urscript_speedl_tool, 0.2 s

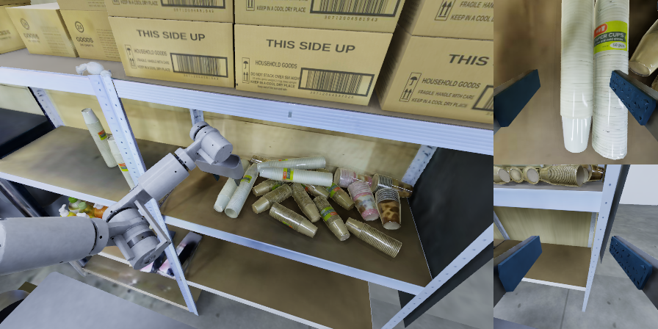R 408 713 126, 14 27 95, 99 0 -14, 77. L -75 603 649, 14 91 40, 94 0 -34, 77. Base. Head 17 39. Camera 684, 0 63 78, 100 0 0

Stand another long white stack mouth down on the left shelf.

speedl(in_tool([0.000, 0.000, 0.000, 0.00, 0.00, 0.00]), a=5) # right
rq_move(48) # right
speedl(in_tool([0.000, 0.004, -0.002, -0.01, 0.02, 0.00]), a=5) # left
rq_move(48) # left
set_base([0.000, 0.000, 0.00])
set_head([0.00, 0.00])
